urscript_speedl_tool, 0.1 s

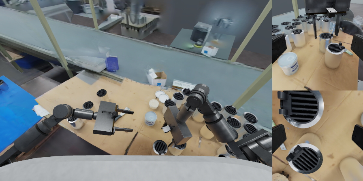R 171 708 289, -17 98 -4, -23 0 97, 94. L -29 614 331, 97 26 -2, -2 -1 -100, 94. Base. Head 0 48. Camera 875, 0 75 66, 100 0 0

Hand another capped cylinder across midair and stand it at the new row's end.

speedl(in_tool([-0.226, 0.172, -0.024, -0.01, -0.06, 0.20]), a=5) # right
rq_move(0) # right
speedl(in_tool([0.000, 0.000, 0.000, 0.00, 0.00, 0.00]), a=5) # left
rq_move(0) # left
set_base([0.000, 0.000, 0.00])
set_head([0.00, 0.00])
